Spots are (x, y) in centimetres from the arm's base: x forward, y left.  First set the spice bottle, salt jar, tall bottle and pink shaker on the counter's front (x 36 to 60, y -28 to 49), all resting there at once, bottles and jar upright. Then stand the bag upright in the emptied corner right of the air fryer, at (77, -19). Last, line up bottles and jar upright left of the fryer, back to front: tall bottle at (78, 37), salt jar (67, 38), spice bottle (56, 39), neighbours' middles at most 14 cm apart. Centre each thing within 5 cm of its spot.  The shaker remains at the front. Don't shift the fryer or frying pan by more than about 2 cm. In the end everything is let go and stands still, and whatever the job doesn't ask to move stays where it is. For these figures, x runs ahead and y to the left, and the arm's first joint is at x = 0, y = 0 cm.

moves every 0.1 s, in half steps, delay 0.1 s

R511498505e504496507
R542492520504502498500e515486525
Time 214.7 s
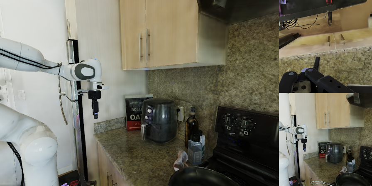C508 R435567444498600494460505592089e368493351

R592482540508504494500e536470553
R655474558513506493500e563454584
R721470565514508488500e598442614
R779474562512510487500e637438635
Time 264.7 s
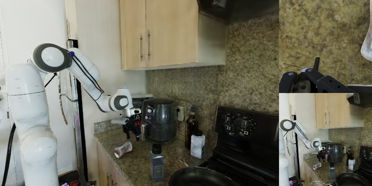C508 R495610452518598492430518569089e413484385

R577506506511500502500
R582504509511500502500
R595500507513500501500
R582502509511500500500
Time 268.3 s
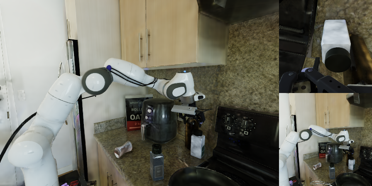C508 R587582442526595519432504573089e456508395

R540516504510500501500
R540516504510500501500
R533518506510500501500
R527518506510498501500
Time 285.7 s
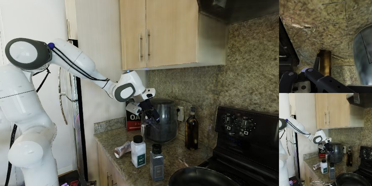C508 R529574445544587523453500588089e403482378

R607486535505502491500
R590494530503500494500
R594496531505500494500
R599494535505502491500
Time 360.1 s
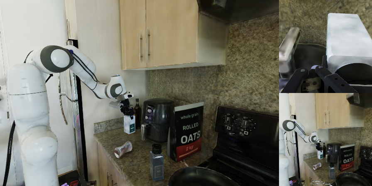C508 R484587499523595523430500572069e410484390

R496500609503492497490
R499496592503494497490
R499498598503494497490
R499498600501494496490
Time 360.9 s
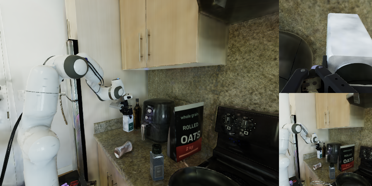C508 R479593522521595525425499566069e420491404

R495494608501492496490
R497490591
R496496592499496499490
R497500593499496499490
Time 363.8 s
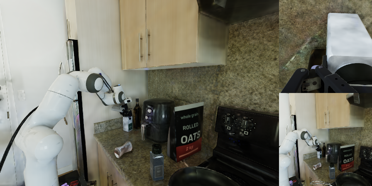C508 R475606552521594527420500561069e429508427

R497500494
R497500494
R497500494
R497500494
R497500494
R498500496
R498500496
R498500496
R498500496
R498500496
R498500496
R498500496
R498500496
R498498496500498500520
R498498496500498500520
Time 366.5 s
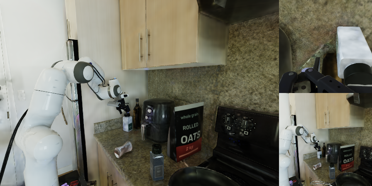C508 R471593535523595523423503564089e421495413

R508498430509510503500
R513494430510510501500
R519490427510512501500
R524488419508512500500
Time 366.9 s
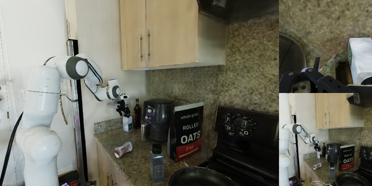C508 R473593523523595521426503568089e418490405

R519488436508510500500
R519486436508510500500
R522484433508510500500
R527484424508510500500
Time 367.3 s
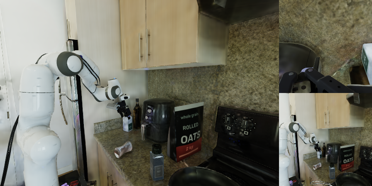C508 R476593511525595520431503572089e415487398

R522486441510508498500
R525484438510506498500
R523484434510506498500
R529484426510508498500
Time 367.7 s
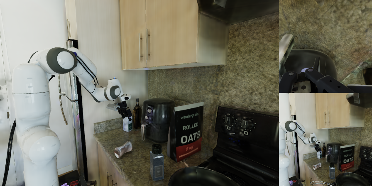C508 R480592500526595519436503576089e411485392

R525484441510506498500
R525484438508506497500
R525484436508506497500
R529486426510506495500
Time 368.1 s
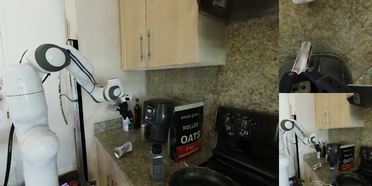C508 R484591488527595518440502580089e407483386

R525486444510504495500
R525486438510504495500
R525486436510506495500
R529486426510508495500
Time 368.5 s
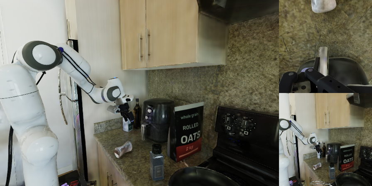C508 R487590477528594517444502583089e403482380

R527486443508506494500
R526484440510506493500
R528484435510506493500
R533486424510506493500
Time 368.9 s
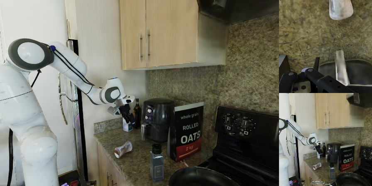C508 R490590466530594516449502586089e399482374

R528486441510504493500
R529484437508504491500
R531484435508506491500
R535484425508508488500
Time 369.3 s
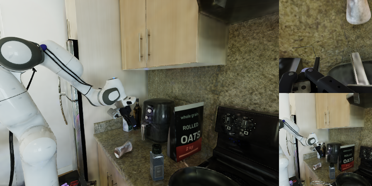C508 R493589455532593516453501588089e395483370

R531484441508506488500
R532484437508506488500
R535484431507506487500
R540484420505506486500
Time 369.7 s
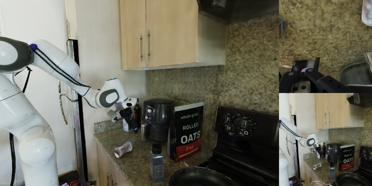C508 R496589444534593516459500591089e391483366

R536484435505504486500
R536484432505504486500
R539482429504506484500
R544482418505508483500
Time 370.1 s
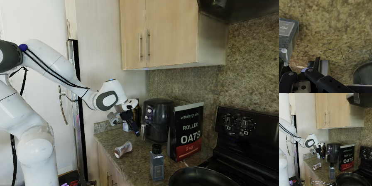C508 R500589433537592515463499593089e387484363

R538482434504506484500
R538484431504506484500
R537484428502506483500
R541484421504508481500
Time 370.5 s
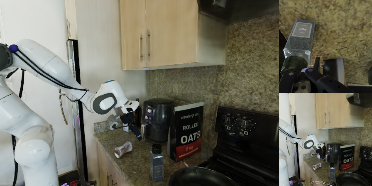C508 R503589422541590514469499595089e383485361

R538484434502506483500
R535482440502504483500
R532482451502504486500
R531482455502502486500
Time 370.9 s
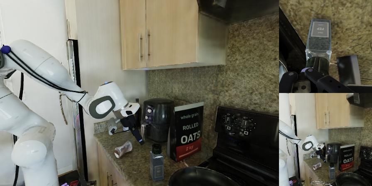C508 R506589411545588513474499597089e380486361

R530482459501502487500
R527484465500502486500
R526484472500500486500
R525484477501500487500
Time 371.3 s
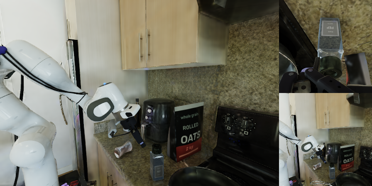C508 R508589406548587512477499597089e379486361

R525484477500500489500
R525482477500500489500
R525482477500498489500
R523482481500498489500
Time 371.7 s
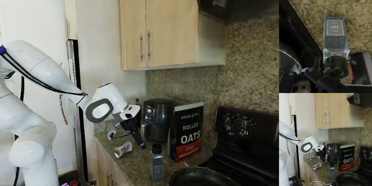C508 R509589403549586512479498598089e379486361

R521484487500496489500
R520484491498496490500
R518484492498496490500
R520482494498496490500
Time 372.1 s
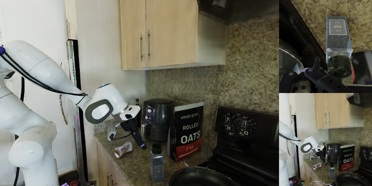C508 R510589402549586512480498598089e379486361

R520482494498496490500
R515486495498498493500
R510492495
R507496498
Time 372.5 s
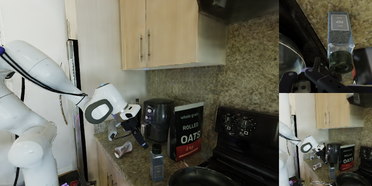C508 R511587401552585512478499598089e378486362

R504498501
hold
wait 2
R519524504499498501500
R536548509500496503500
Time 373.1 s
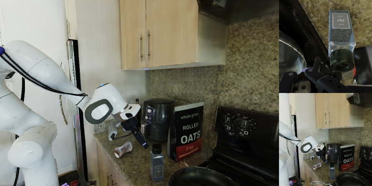C508 R512587401553584512478500598089e379486362

R536550506
R545566507
R550568508499496501500
R551568510
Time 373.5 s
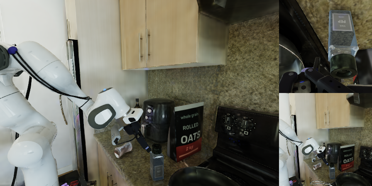C508 R515593402553584513476500597089e387484365

R545560507
R543554504
R538544503
R534536502
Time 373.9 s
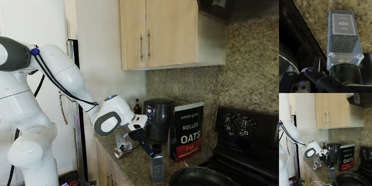C508 R520601403553584514475500597089e400482369

R528530502
R526526502
R523524502
R521522504
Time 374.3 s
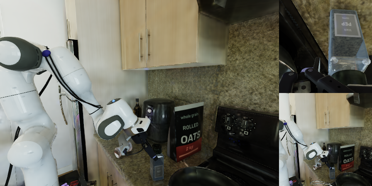C508 R523604403552584514475500597089e406482372

R521524504
R519520504
R514514502
R511510502
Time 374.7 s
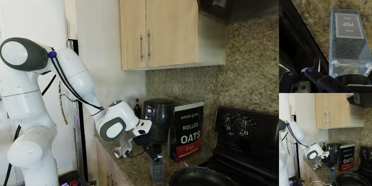C508 R524607404552584514475500597089e410483373

R509506503
R509504503
R507504501
R507504501
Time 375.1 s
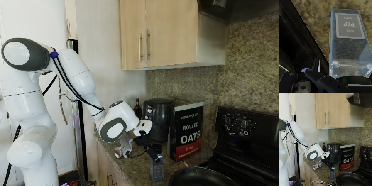C508 R525607404552584513475500597089e411483374

R504504501
R503504503
hold
hold
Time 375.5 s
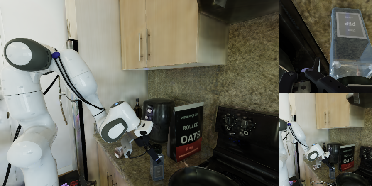C508 R526608404552584513474501597089e412483374

hold
hold
hold
R499498499501498499460
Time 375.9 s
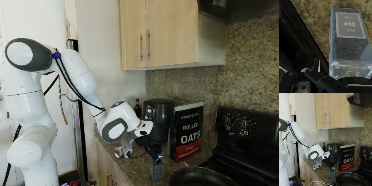C508 R526608404552584513475500597089e413483375

R499498499501498499460
R497500500500498500460
R496502502500498500460
R496502502500498500460
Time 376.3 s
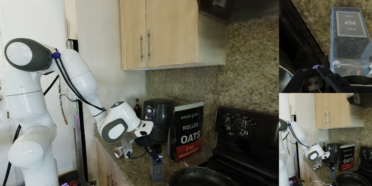C508 R526608404553584514475500597062e413483374

R496502502500498500460
R496502502500498500460
R494500500500498500460
R496500499
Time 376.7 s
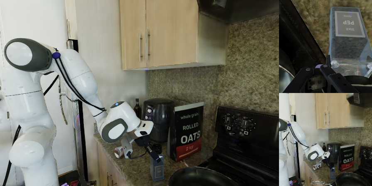C508 R526608404553584514475500597059e413483374

R496500499
R496490499
R496482499
R495462506
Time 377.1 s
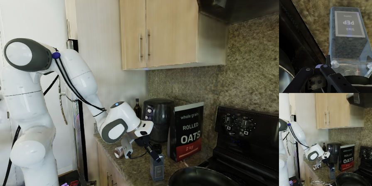C508 R526608404553584514474500597059e413483374

R495442511
R494434536499496501490
R492430558499490501490
R491440582500488500490
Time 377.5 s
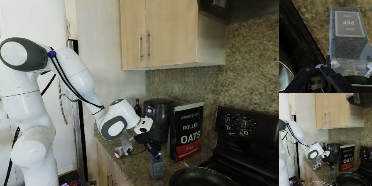C508 R525604407552584515472500596059e409483372

R492454594500486500490
R494466594500486503490
R494474594500486503490
R496476595500486503490
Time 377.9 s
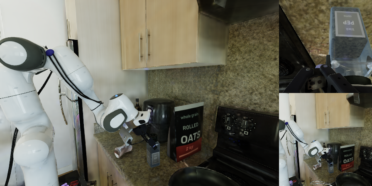C508 R522599420551583520463500593059e406482372

R497480596499484501490
R502484576499488501490
R501486575497488503490
R500486579497486503490
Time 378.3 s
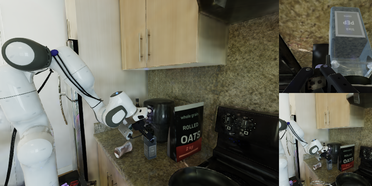C508 R519598433549583525455499590059e407483373

R494484591497482503490
R497484577499486501490
R491482577499484501490
R487482578499484501490
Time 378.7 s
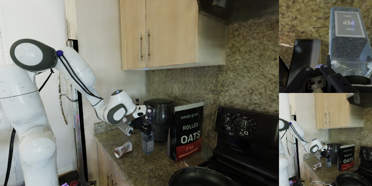C508 R516597445547583529448500585059e409483375

R479482587499480501490
R484482573497486503490
R477484571497486503490
R471484572497484503490
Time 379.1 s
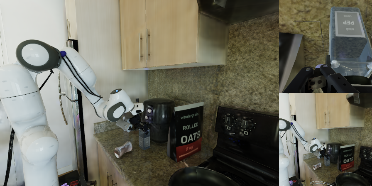C508 R511596456544583533440500580059e409483377

R461484579499482501490
R468486566499486501490
R462486566499486501490
R458488565499486501490
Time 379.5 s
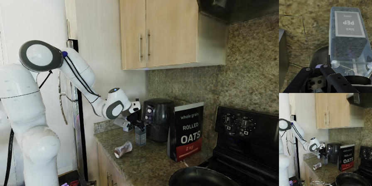C508 R505596465541583537433500574059e409483378

R448488572500484503490
R459488561500488503490
R455490562499488504490
R452492565497486503490
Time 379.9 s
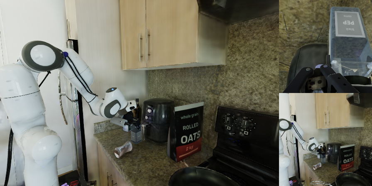C508 R497595474538583540427500568059e408483379

R446492572499484501490
R458492562499488501490
R460492566499488501490
R461492573500488503490
